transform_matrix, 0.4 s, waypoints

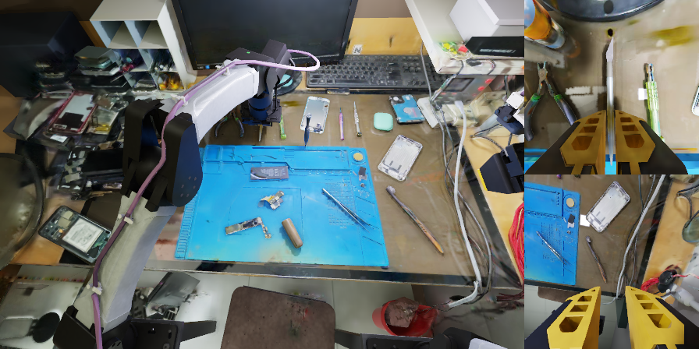R 274 -364 183, 24 4 -97, 17 -99 0, 27. L 529 43 22, 33 4 -94, -3 -100 -5, 7. Camera 61 -6 552, 49 6 -87, 6 -100 -4
right matrix: 0.955 0.169 0.242 0.274 0.164 -0.986 0.044 -0.364 0.246 -0.003 -0.969 0.183; gripper: 0.027
left matrix: 0.943 -0.030 0.333 0.529 -0.044 -0.998 0.036 0.043 0.331 -0.048 -0.942 0.022; gripper: 0.007

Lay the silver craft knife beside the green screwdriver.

right matrix: 0.955 0.170 0.243 0.274 0.164 -0.985 0.046 -0.363 0.247 -0.004 -0.969 0.183
left matrix: 0.929 -0.038 0.368 0.541 -0.037 -0.999 -0.009 0.036 0.368 -0.005 -0.930 0.021; gripper: 0.000
